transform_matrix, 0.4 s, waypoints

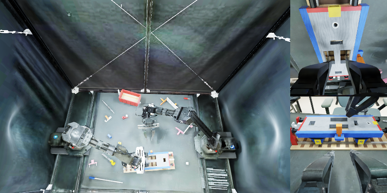R 12 -39 85, -96 -12 -26, -12 99 1, 27. L -125 -29 105, 7 -45 -89, 100 7 5, 27. Camera -229 15 1235, 45 -1 -89, 2 -100 2
right matrix: -0.254 -0.123 -0.959 0.012 -0.037 0.992 -0.118 -0.039 0.967 0.005 -0.256 0.085; gripper: 0.027
left matrix: -0.037 0.997 0.074 -0.125 0.889 0.066 -0.453 -0.029 -0.456 0.049 -0.888 0.105; gripper: 0.027

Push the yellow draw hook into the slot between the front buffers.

right matrix: -0.303 0.091 -0.949 0.045 0.086 0.994 0.068 -0.023 0.949 -0.061 -0.309 0.126; gripper: 0.028
left matrix: -0.271 0.956 0.114 -0.128 0.877 0.294 -0.379 -0.010 -0.396 -0.002 -0.918 0.130; gripper: 0.028
